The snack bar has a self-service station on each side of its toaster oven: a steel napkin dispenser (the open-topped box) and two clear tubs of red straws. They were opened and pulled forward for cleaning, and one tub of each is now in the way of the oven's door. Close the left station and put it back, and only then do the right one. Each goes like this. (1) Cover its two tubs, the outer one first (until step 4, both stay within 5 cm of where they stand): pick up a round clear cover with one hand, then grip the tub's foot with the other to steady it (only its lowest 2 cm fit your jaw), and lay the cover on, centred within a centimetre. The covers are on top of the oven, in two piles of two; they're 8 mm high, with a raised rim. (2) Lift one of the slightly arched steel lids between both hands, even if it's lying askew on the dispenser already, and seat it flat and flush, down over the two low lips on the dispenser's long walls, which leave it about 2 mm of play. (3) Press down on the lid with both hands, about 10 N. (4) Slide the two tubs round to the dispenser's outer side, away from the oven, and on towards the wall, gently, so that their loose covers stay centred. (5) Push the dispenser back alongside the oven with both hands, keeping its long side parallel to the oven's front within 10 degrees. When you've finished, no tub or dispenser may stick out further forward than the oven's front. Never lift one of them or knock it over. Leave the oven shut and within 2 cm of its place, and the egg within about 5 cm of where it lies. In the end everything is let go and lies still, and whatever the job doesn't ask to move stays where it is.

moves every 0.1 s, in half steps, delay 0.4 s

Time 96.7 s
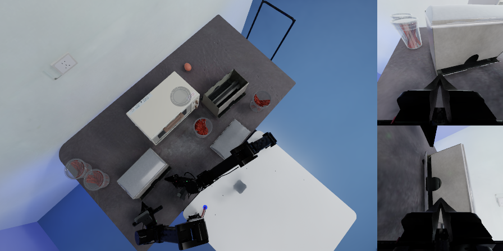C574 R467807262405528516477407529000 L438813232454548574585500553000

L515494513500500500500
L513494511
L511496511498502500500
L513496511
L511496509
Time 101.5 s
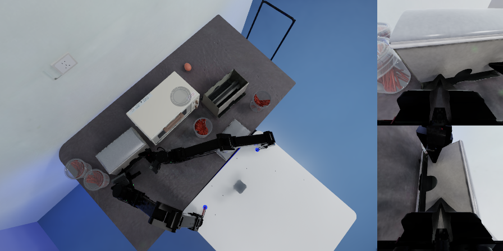C574 R429806295405528513477407530000 L407811276457551574586499551000

R499506512 L494504500
R499506514 L494504500
R499506514 L494502500
R499508514 L494504500
R499506512 L496502500
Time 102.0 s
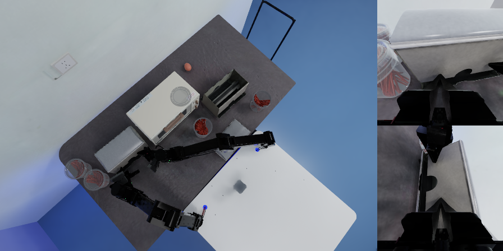C574 R427806297405528513477407530000 L405811277457551574586499551000

R499506512
R499504510
R499502508
R500502506
hold
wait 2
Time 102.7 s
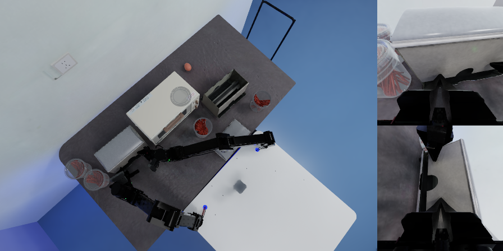C574 R427807298405528514477407529000 L405811277456551573586500552000

R522496498 L511496481
R545492493 L523492462
R552466474492502501500 L538484469
R551438456482502503500 L549478484
R552428450472504500514 L558476500502504502518
R553434462466506495508 L558476506504504502518
R540458479472506494505 L542482507502504502512
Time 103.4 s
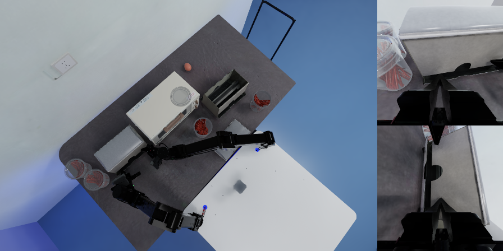C574 R434808303407532521475408529000 L409811272455552573585499553000

R539460489472506494500 L540480507502502502519
R547458489471508492500 L546480507502502502518
R543454489472506494500 L544482507502502500509
R542448495470508496509 L544482507502500500518
R546454499470508494509 L548482506502500502518
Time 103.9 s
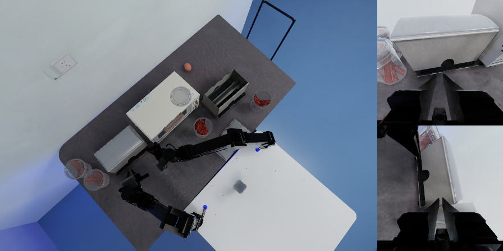C574 R445795301410538523477415548007 L421806273456550575586500550025

R544458503472508494506 L548482506502502502510
R541456513470510496506 L544482505504502502519
R543458519470510494506 L548482506504502500518
R541462519470508494500 L546482505502500500509
R536464525470508496506 L544482503502500502518
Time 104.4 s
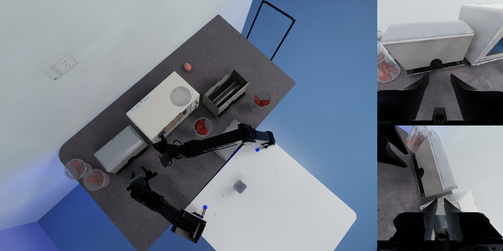C574 R455782305415546526481427566015 L432802275457548576587501549052

R532464528470510496505 L546484501502500500518
R532462530472510498500 L546486501502502500510
R532468534472510498500 L544486501504502500500
R529472538472510498500 L546488501
R529476542472510498500 L546486501504502502500
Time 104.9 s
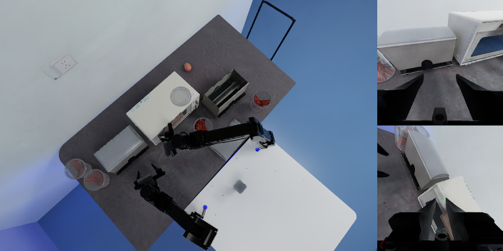C574 R463774317421554528488441580025 L444798276458546578588501547086

R529478544472512498500 L544486499
R527480542472512498500 L542486499502502502500
R527482544472512498500 L544486499504502500500
R519488517480504501500 L528492498
R519490519482504501500 L526492498
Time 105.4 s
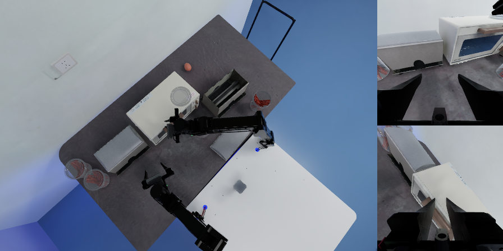C574 R471768333427561531501456590025 L455794277459543580589501545087

R520488526478506500500 L534490499502502502500
R525488544476510500500 L542488497504502502500
R516488529482508501500 L526490498
R516494521482506501500 L524492498502500500500
R518494525480508501500 L532490496504502502500
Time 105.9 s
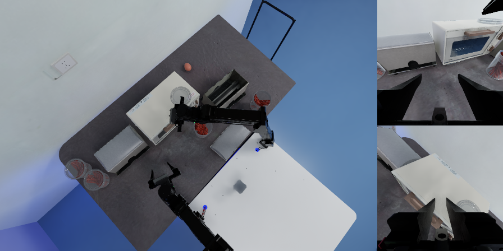C574 R476766345432567530510469594025 L463791277460540582590501543087

R523494542476512502500 L540488497
R518494529482508503500 L526492496
R516496523482506501500 L524492496502500500500
R516496527480508503500 L531490494504502500500
R521498538480512503500 L534488495506504502500
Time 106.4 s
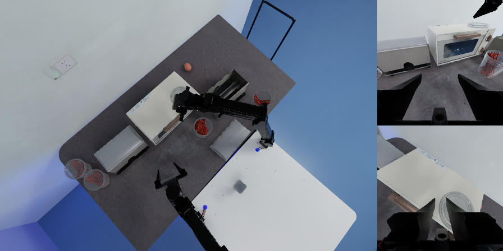C574 R482765361437571532525480595025 L472789278463537585592501540087

R516498527484508503500 L524492496
R511498515486504503500 L520494495
R506498504486502503500 L518492495502500500500
R505498508486504503500 L516492495
R506498504488502503500 L512494495502500502500
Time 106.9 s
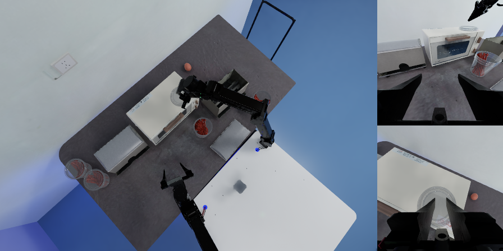C574 R489766375442575533538489592025 L479787277465534587593501537087

R502498500490500503500 L510496497
R498496496492498503500 L508496497502500502500
R497496490492496503500 L506494496
R499496490492498503500 L506494496
R497494492492498503500 L506494496502500500500
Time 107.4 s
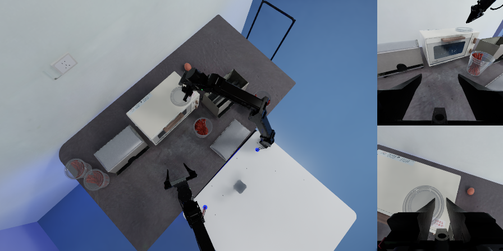C574 R492767382445577533545494589025 L483786277465533588593501536087

R497494492492498503500 L506492496
R495496488492496503500 L504494498
R493494481494494504500 L502496498
R490494477496494506500 L498496498
R490494477496494506500 L498496498
